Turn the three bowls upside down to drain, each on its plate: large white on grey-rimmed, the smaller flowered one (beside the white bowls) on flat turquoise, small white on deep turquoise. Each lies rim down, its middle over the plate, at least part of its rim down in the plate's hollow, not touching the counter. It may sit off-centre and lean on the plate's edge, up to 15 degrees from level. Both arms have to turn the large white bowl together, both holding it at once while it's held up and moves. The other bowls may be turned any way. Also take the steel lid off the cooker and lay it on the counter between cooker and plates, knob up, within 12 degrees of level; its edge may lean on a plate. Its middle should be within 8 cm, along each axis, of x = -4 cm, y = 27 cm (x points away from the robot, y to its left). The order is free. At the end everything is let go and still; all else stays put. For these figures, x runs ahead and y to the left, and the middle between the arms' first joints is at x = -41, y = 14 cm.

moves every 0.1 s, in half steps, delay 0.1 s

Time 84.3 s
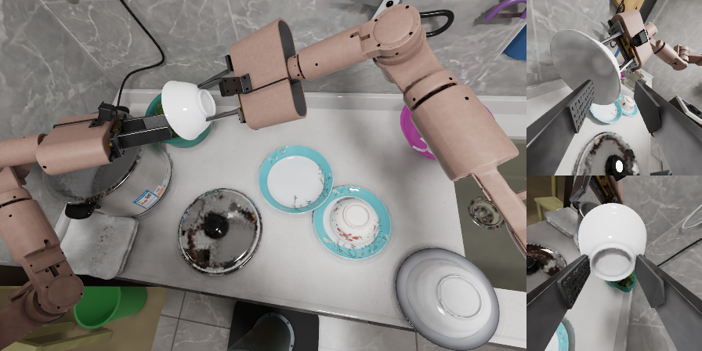C565 R456595329411543512486446583056e559570256 L437594317595519524530456415049e385614242

L490500502
hold
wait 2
R498516490505496493490e500498500
R501556465520480473490e500492502
R515606439540460445490e499480506
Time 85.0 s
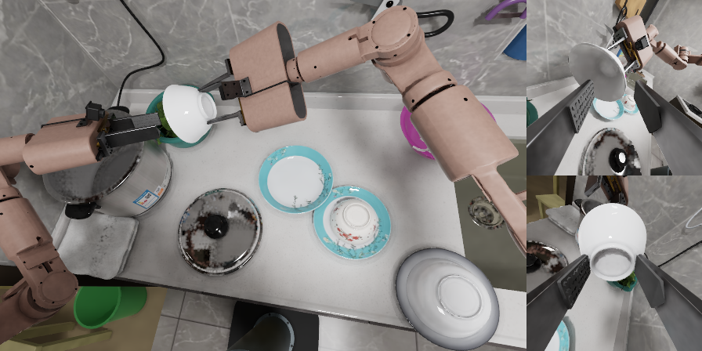C565 R456599327413548511480444581056e559570256 L433594317595519525531456416049e382614244

R542640429553444427490e499472508
R584654440560432414490e502466510
R624642463557428408490e500462510
R646610492551428411490e502462510
R646574514544434420490e503466508
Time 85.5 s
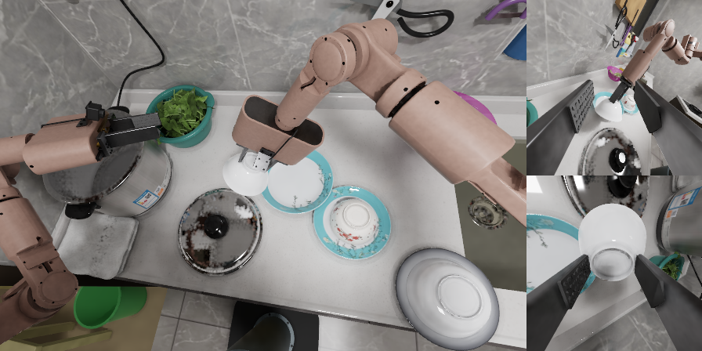C565 R478635313463592508409462517055e559563258 L433594317595519525531456416049e382614244

R623540522533450436490e505472505
R576516519518472461490e503482504
R528502510508490487490e500492502
R504498501
hold
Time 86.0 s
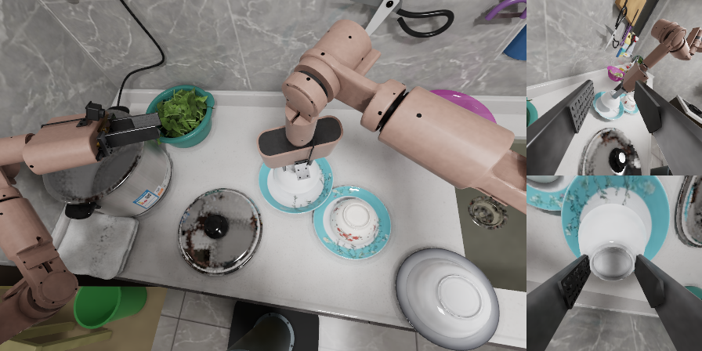C565 R498643316496598521402500482055e560558259 L433594317595519525531456416049e382614244

hold
hold
R500512502
R500524502
R500528500
R500530500
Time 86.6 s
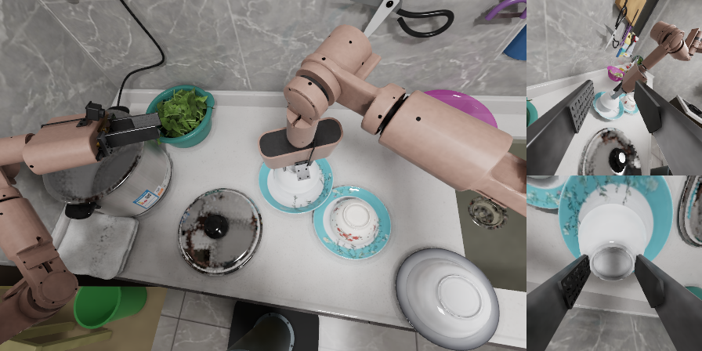C565 R499645316496597522402500482055e560559259 L433594317595519525531456416049e382614244

R500530500
R500530500
R500530500
R500524500
R500518500
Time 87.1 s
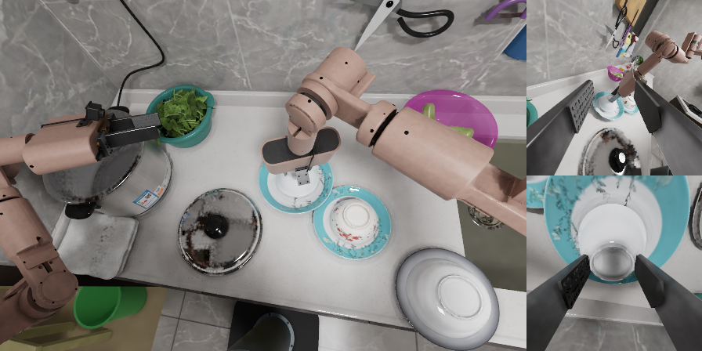C565 R499652316496597522402500482055e559563258 L433594317595519525531456416049e382614244

R500514500
R500508498498500498522
R500502498498500498522
R498500500500500500508
hold
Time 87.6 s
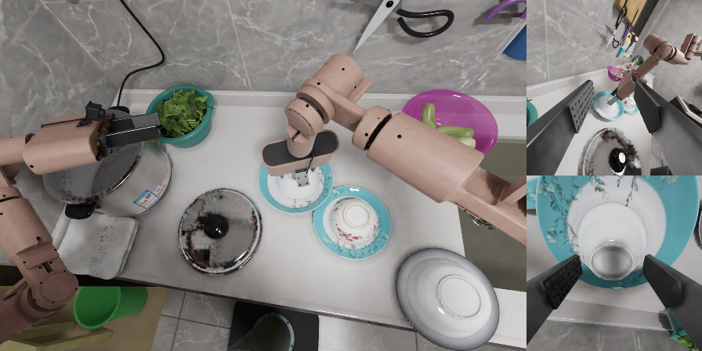C565 R499655316496598521402500482076e557564257 L433594317595519525531456416049e382614244

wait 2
R500488500
R500476500
R500470500
R500470502
R500480502
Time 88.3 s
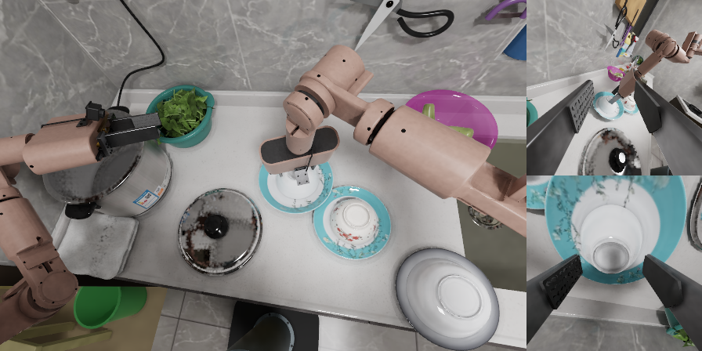C565 R498651316496598521402500482076e558562258 L433594317595519525531456416049e382614244

R500482500
R500476500
R500470502
R502470502
R500482500
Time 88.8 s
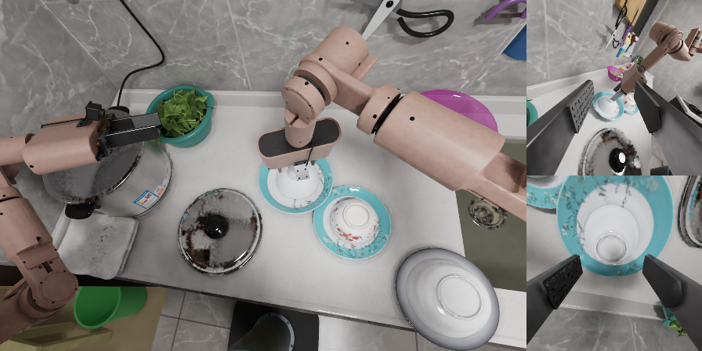C565 R498645316496598521402500482076e558559259 L433594317595519525531456416049e382614244

R500494500
hold
hold
hold
hold
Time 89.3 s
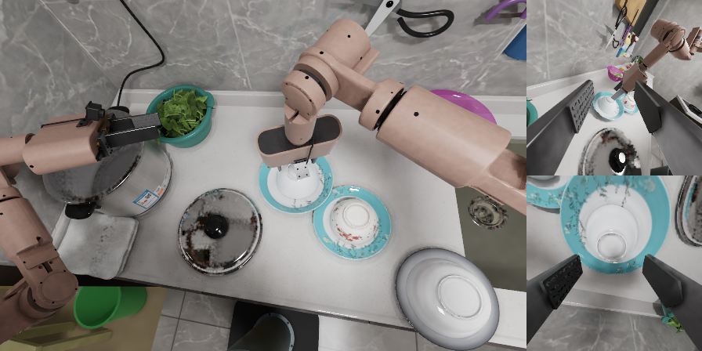C565 R498643316496598521402500482076e559557259 L433594317595519525531456416049e382614244

hold
hold
hold
hold
hold
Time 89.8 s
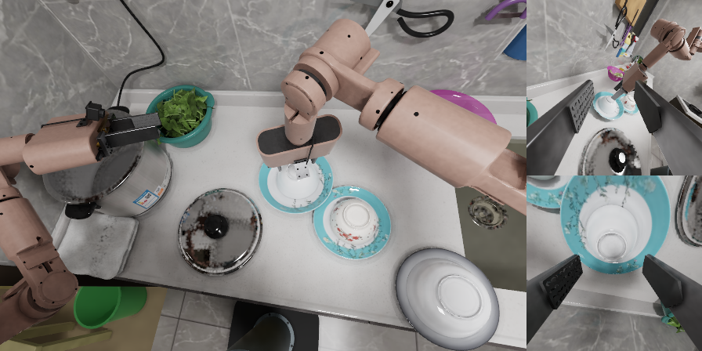C565 R498643316496598521402500482076e559557259 L433594317595519525531456416049e382614244

hold
hold
hold
hold
hold
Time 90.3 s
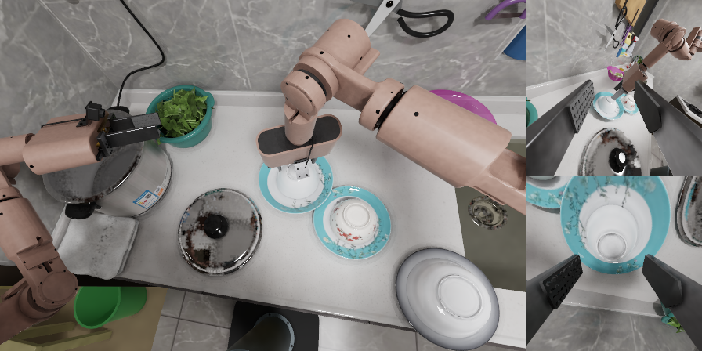C565 R498643316496598521402500482076e559557259 L433594317595519525531456416049e382614244

done
